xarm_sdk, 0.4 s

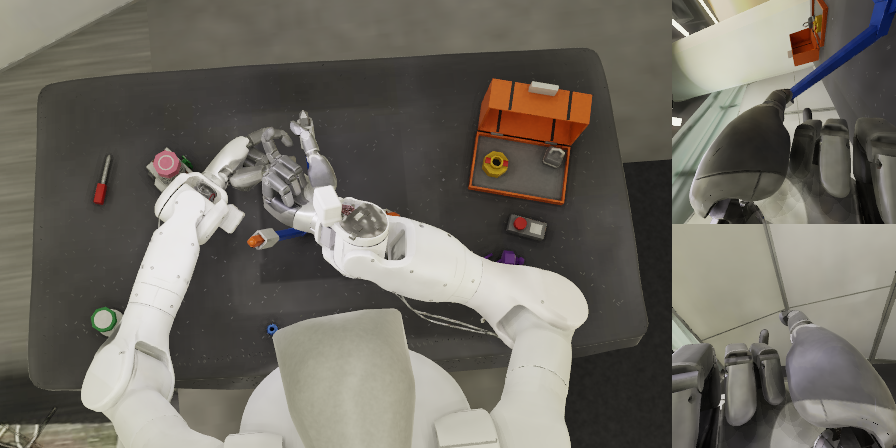R 529 67 363, 87 22 45, -4 -86 50, 31, tips -49 -77 196, -45 -114 195, -23 -77 97, -4 -81 91, 15 -88 82. L 569 66 138, 0 -99 -15, 88 7 -47, 34, tips -46 76 198, -43 119 197, -21 75 100, -1 76 94, 18 83 84. Camera 75 26 1538, 24 -2 -97, -10 -100 0
right.set_servo_cartesian([528.9, 67.1, 362.7, 48.1, -47.6, 137.6])
right.set_gripper_position(275)
right.move_thumb(-49.0, -77.5, 195.9)
right.move_index(-44.8, -113.7, 194.6)
right.move_middle(-23.1, -77.5, 96.9)
right.move_ring(-3.6, -80.6, 90.8)
right.move_little(15.4, -87.6, 81.9)
left.set_servo_cartesian([569.0, 65.9, 138.0, -107.9, 60.3, 164.2])
left.set_gripper_position(289)
left.move_thumb(-45.6, 76.1, 197.8)
left.move_index(-43.5, 118.6, 197.1)
left.move_middle(-20.5, 75.3, 100.5)
left.move_ring(-1.0, 76.0, 94.4)
left.move_little(18.2, 82.8, 84.4)

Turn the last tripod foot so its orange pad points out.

right.set_servo_cartesian([535.4, 62.4, 341.7, 50.9, -56.3, 134.0])
right.set_gripper_position(292)
right.move_index(-44.7, -113.5, 194.5)
left.set_servo_cartesian([569.0, 65.8, 138.0, -108.0, 60.3, 164.2])
left.set_gripper_position(308)
left.move_thumb(-45.5, 76.4, 197.7)
left.move_index(-43.3, 118.0, 197.0)
left.move_middle(-20.6, 75.3, 100.4)
left.move_ring(-1.0, 76.1, 94.3)
